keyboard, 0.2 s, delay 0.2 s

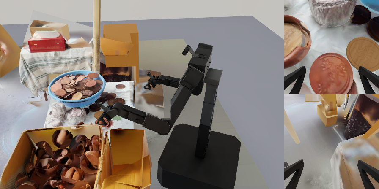R 46 1345 2135, -73 54 42, 41 -15 90, 99. L -276 1189 1442, -68 70 21, 28 -1 96, 98. Base. Camera 1229, 0 56 83, 100 0 0

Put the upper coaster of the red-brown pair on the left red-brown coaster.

L> f5 z2
